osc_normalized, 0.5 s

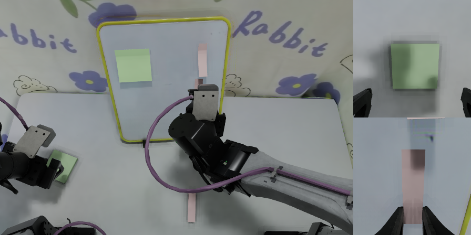R 329 -42 159, 90 4 -44, 4 -100 -2, 18. L 184 352 85, 24 -9 -97, -32 -95 0, 89. Camera 53 7 728, 38 1 -92, 2 -100 0

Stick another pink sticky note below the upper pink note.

[-0.008, 0.001, -0.017, 0.000, 0.000, 0.000, 1.00, 0.000, 0.000, 0.000, 0.000, 0.000, 0.000, -1.00]
